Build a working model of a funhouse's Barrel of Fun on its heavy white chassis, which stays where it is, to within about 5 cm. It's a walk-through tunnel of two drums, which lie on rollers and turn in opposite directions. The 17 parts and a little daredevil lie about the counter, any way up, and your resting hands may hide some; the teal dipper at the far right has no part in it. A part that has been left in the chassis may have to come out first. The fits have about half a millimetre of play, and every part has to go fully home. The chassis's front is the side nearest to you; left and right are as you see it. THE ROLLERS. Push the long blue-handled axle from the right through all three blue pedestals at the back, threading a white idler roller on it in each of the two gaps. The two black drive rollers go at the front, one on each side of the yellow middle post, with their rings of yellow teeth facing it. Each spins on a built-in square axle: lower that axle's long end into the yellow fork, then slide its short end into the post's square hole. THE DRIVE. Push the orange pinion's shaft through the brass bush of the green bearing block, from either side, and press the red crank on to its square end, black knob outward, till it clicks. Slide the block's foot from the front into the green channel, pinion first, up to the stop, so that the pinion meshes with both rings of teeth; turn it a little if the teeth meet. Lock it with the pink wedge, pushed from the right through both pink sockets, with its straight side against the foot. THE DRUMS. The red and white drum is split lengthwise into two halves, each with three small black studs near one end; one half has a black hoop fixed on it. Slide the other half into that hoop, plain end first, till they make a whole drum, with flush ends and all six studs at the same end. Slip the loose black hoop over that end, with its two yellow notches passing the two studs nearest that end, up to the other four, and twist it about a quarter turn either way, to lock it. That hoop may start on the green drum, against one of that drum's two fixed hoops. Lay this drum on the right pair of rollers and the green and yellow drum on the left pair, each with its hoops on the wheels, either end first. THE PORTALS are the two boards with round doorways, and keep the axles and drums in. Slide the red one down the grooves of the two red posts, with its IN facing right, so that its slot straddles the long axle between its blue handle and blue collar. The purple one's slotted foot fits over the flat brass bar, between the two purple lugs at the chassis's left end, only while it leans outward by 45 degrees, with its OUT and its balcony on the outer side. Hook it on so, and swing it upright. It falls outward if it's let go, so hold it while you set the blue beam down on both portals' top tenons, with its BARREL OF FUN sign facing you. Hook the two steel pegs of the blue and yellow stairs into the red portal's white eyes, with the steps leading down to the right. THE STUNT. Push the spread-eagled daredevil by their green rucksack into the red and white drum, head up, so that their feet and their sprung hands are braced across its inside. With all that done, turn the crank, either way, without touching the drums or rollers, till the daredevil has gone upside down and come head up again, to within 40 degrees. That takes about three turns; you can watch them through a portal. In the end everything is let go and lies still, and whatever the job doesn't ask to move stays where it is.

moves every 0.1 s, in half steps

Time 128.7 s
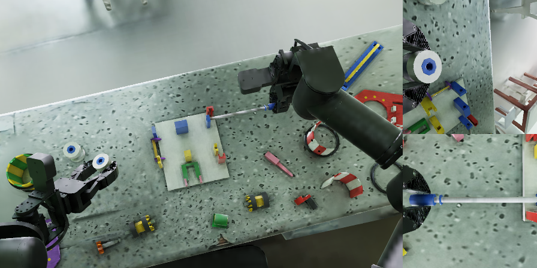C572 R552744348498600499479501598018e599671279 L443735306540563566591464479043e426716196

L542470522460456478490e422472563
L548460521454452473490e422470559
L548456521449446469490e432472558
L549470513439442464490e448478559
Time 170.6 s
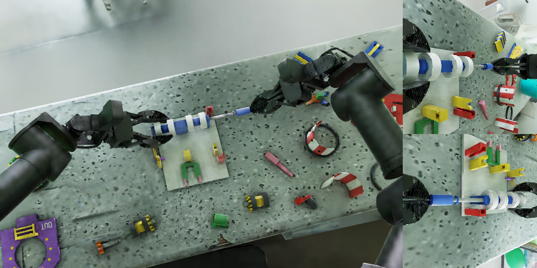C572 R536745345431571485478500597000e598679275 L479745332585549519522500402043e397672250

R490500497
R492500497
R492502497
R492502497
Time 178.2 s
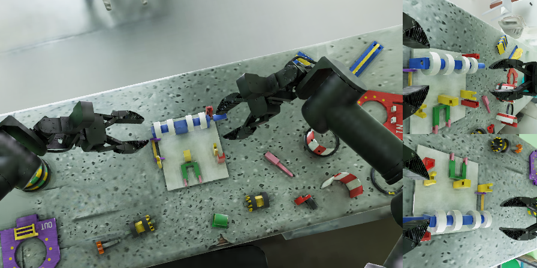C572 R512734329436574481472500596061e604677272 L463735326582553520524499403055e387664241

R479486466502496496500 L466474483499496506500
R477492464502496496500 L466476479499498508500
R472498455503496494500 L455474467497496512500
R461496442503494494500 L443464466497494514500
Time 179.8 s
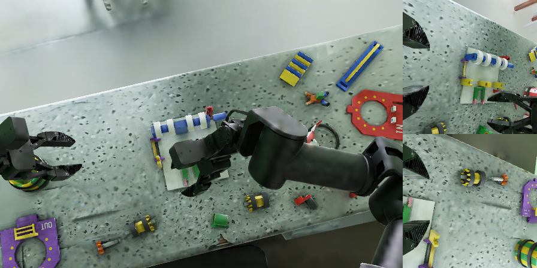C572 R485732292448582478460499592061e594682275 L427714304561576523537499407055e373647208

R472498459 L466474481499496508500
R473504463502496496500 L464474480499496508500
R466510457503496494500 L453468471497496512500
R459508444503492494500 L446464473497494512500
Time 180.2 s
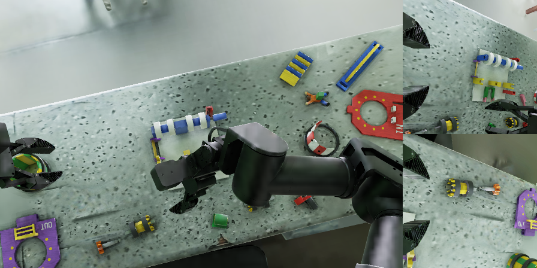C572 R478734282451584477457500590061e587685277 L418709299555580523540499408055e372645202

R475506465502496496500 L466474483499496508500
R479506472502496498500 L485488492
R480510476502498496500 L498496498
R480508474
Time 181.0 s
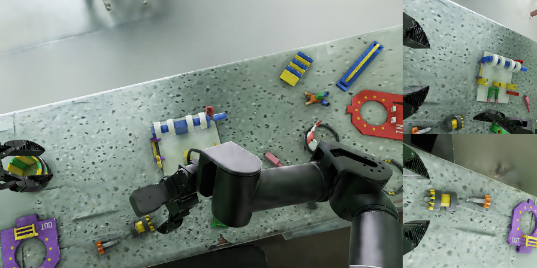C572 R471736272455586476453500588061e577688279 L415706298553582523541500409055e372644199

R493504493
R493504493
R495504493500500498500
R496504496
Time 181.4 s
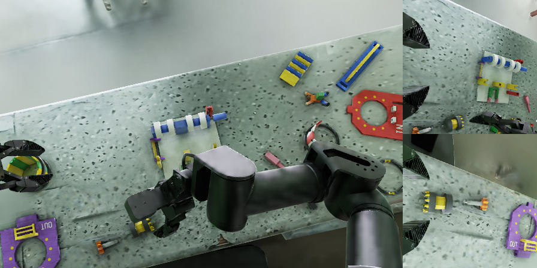C572 R469737270456586476452500588061e574688280 L415706297553582524541500409055e372644199

hold
R501502506
R501500506
R501500506
R502500504
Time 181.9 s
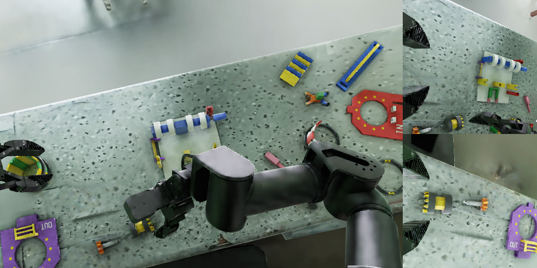C572 R469737270456586476452500588061e573689279 L415706297553582524541500409055e372644199

R502500504
R502500504
R502500504
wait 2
R492508499502510498500
R482518498502518498500
R473524483500510502500
R477530484
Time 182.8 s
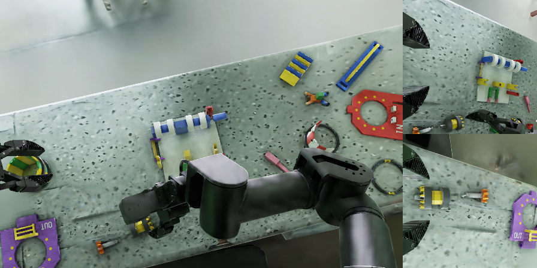C572 R466741270454587481460499592061e570692277 L415706297553582524541500409055e372644199

R481534486
R479536484
R481534486
R485530487
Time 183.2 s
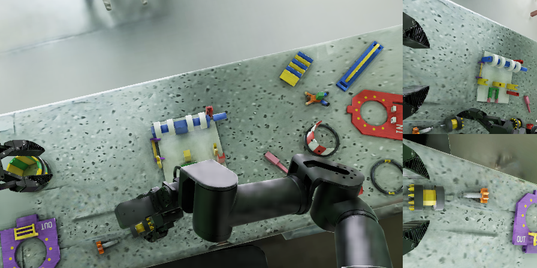C572 R463748269454587481460499592061e568695275 L415706297553582524541500409055e372644199

R487524489
R491514489
R493512491
R491512493
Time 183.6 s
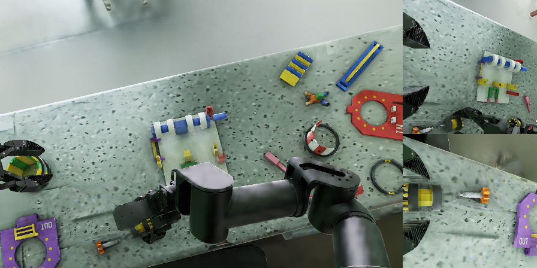C572 R461751268454587481460499592061e567696274 L415706297553582524541500409055e372644199

R491514491
R491514491
R493514493
R493510493e494496503
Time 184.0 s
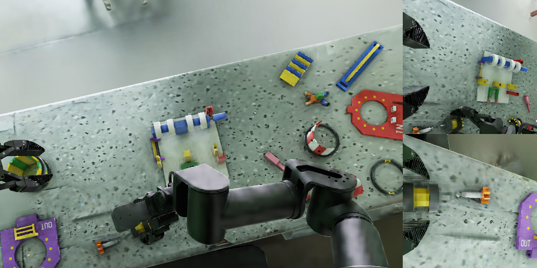C572 R460753267454587481460499592061e566697273 L415706297553582524541500409055e372644199

R495506493e495496506
R496500498
R496498498
R496498498
hold
hold
R498500496
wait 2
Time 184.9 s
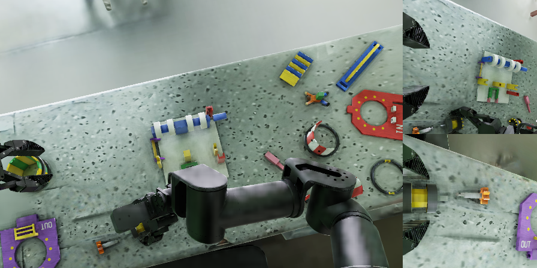C572 R459754267454587481460499592061e565697274 L415706297553582524541500409055e372644199

R500500498498500500460
R500500498498500500460
R500500500500500500460
R498498500500500500460
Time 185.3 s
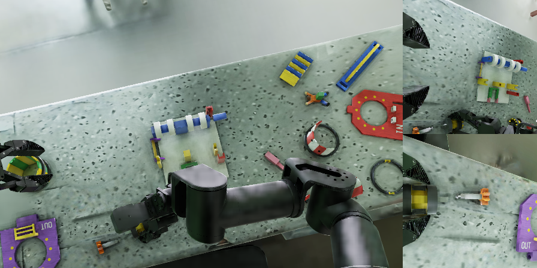C572 R459754266455587480460500592043e565697274 L415706297553582524541500409055e372644199

R498498500500500500460
R498498500500502500460
hold
hold
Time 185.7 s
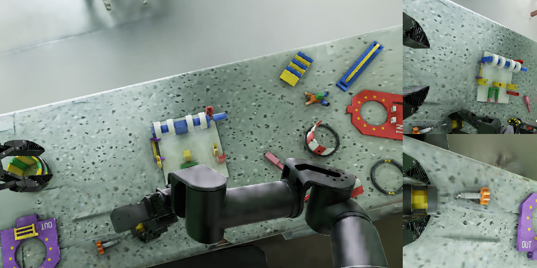C572 R459754266455587481460500592043e565697274 L415706297553582524541500409055e372644199

hold
hold
R500474500
R500450500
R496434504
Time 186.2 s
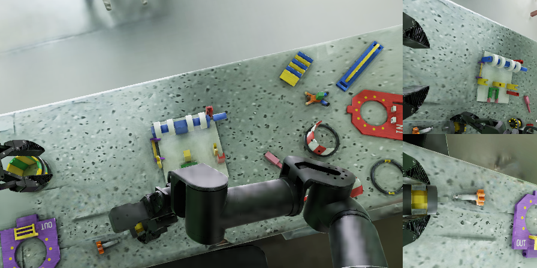C572 R460748266455587480461501592043e564695275 L415706297553582524541500409055e372644199

R496434504
R496460504
R498486504
hold
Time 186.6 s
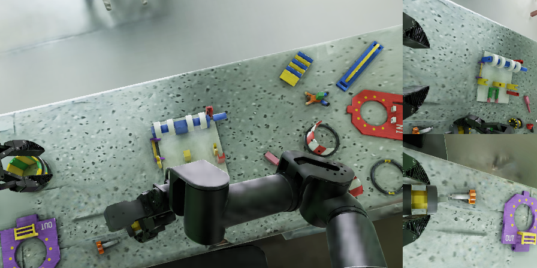C572 R459741266454587481461500592043e562693277 L415706297553582524541500409055e372644199

hold
R502478504502502500490
R503456506506504501490
R511460533508506503490
R521476556506506505490
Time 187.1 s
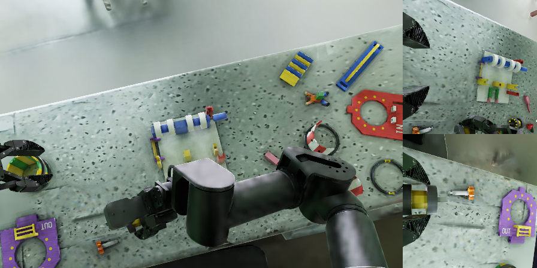C572 R461735270453587485463497593043e563691279 L415706297553582524541500409055e372644199

R521492548504506500490
R519496548504504500490
R524498559504504502490
R529502569504508500490
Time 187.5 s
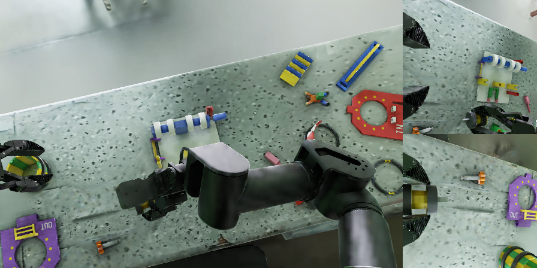C572 R465735281452587488466494594043e570688280 L415706297553582524541500409055e372644199

R530500565504508500490
R529498569506506501490e541472510
R530500567506506501490e539472510
R529500569506506501490
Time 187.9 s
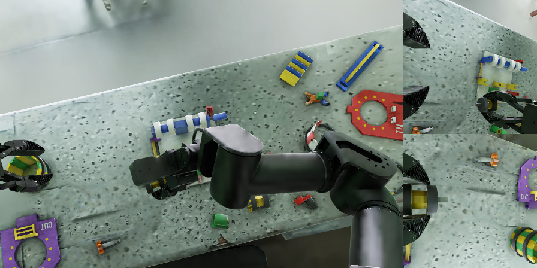C572 R471735293450587493470491595043e577684282 L415706297553582524541500409055e372644199

R532502567504506500490
R530500567504506500490
R525500557504506500490
R520502546504506500490
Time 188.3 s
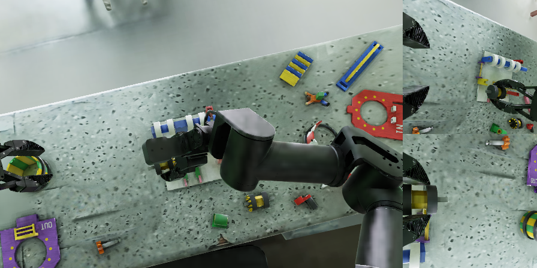C572 R476735305450586497473488596043e582681282 L415706297553582524541500409055e372644199

R516504538504504500490
R515504532504504500490
R512502525
R507508515
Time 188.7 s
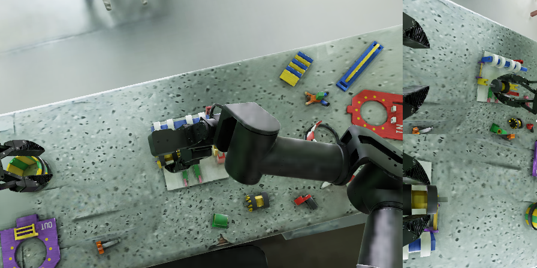C572 R478736310449586499475486596043e584681281 L415706297553582524541500409055e372644199

R505512509502504502490
R504516504
R504518502502502500490
R504516504
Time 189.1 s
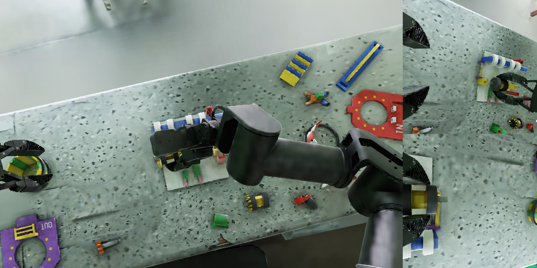C572 R478738311448586502477484596043e585682280 L415706297553582524541500409055e372644199

R504514502502502500490
R504508502
R502504500
hold
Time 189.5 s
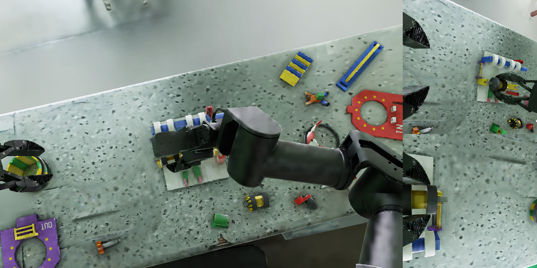C572 R478739311448586503478484596043e586683279 L415706297553582524541500409055e372644199

hold
R502506500
R504512500
R504516500
R504516500
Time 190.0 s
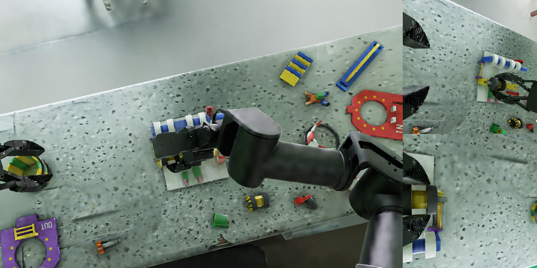C572 R479741311448585503478483596043e586684279 L415706297553582524541500409055e372644199

R502514500
R502512500
R502510500
R502510500
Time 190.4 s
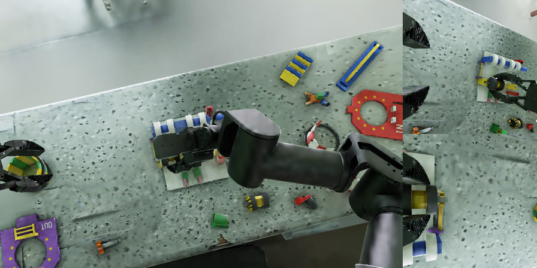C572 R479743311448585503478484596043e586684278 L415706297553582524541500409055e372644199

R502510500
R502512500
R502514498
R500500500500500500490
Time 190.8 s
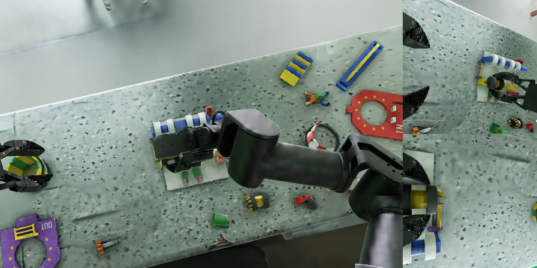C572 R478743312447585503478482596043e586684278 L415706297553582524541500409055e372644199

R500500500
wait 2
R499502494
R495502489496502498490
R495500491
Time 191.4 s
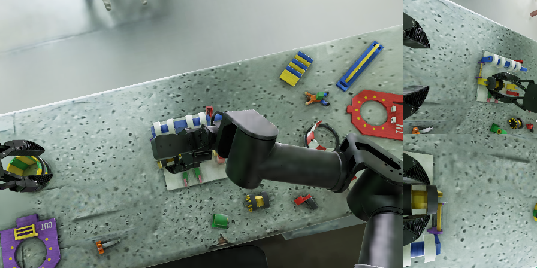C572 R478743311448586503479484596043e585685278 L415706297553582524541500409055e372644199

R496504496
R500508498
R500510498
R500512498
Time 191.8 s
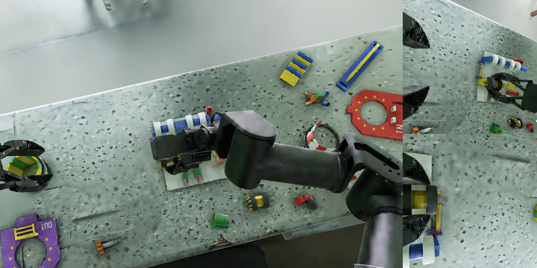C572 R477744311448586503479484596043e585685278 L415706297553582524541500409055e372644199

R500514498
R500514498
R500500500
R500500500
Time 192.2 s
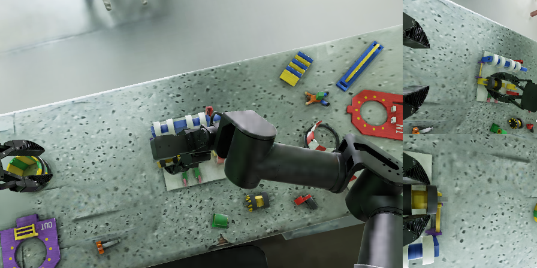C572 R477744311448585503479484596043e585685278 L415706297553582524541500409055e372644199

hold
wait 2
R502502498
R504502496502498500490
R504504496
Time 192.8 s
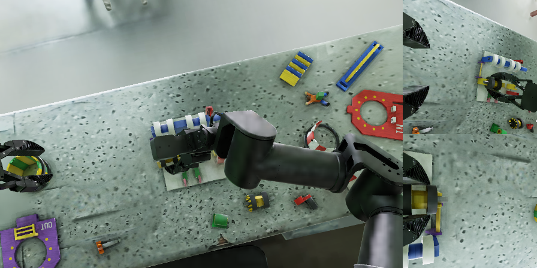C572 R477744311448585503478483596043e585685278 L415706297553582524541500409055e372644199

R502506496
R500510496
R500512496
R500500500
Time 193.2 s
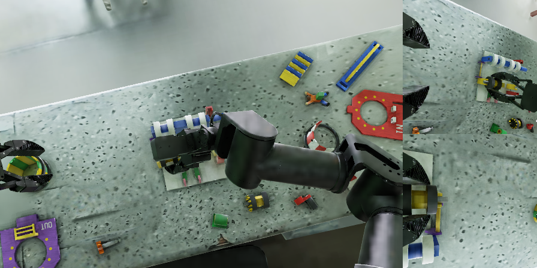C572 R477744311448585503478483596043e585685278 L415706297553582524541500409055e372644199

hold
hold
hold
hold
R500496500
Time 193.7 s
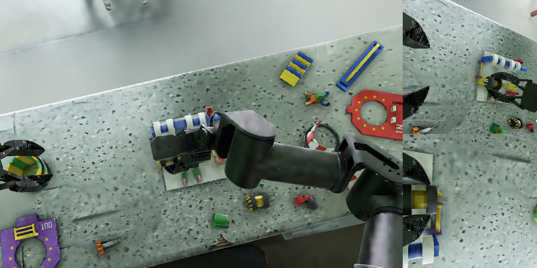C572 R477744311448585503478483596043e585685278 L415706297553582524541500409055e372644199

R500490500
R502482498
R504478496
R506478501
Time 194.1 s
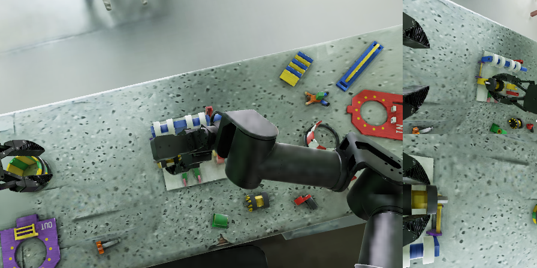C572 R478742310449586502478484596043e585684279 L415706297553582524541500409055e372644199

R508478505
R506490505
R502500504
hold
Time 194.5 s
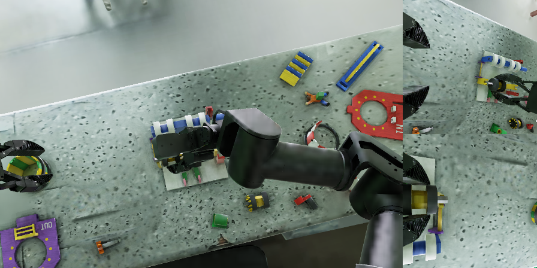C572 R479741310448586502478484596043e586683279 L415706297553582524541500409055e372644199

hold
hold
hold
R498502502500504500490
R498506504
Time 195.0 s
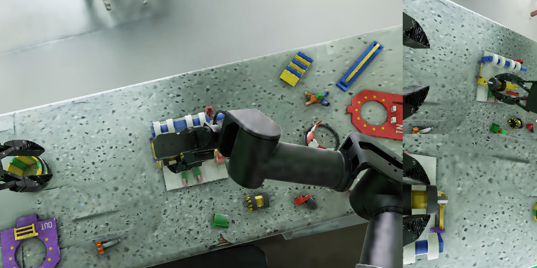C572 R479741311449586503479484596043e586684279 L415706297553582524541500409055e372644199

R496506500
R496506500
R496506500
R496508498
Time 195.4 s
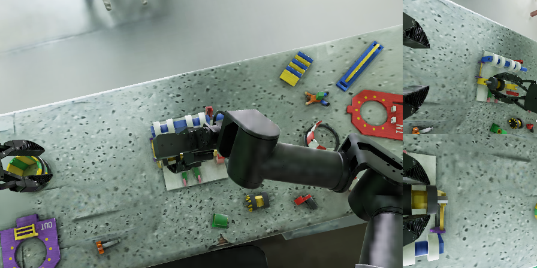C572 R479743311449586504480484597043e586684278 L415706297553582524541500409055e372644199

R496508498
R498510496
R500500500
R500500500
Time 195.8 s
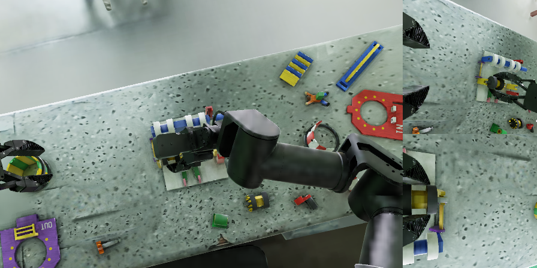C572 R479743312448585504479483596043e586685278 L415706297553582524541500409055e372644199

hold
hold
hold
R496500496
R493500493
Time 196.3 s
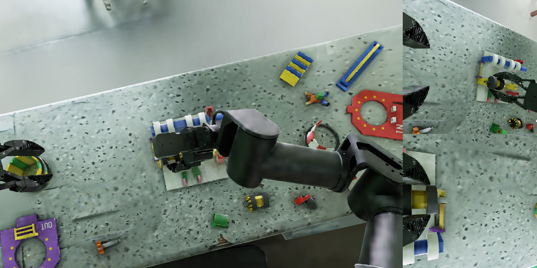C572 R478743312449586504480484597043e585685278 L415706297553582524541500409055e372644199

R491500491
R489500489
R493504491
R496506496
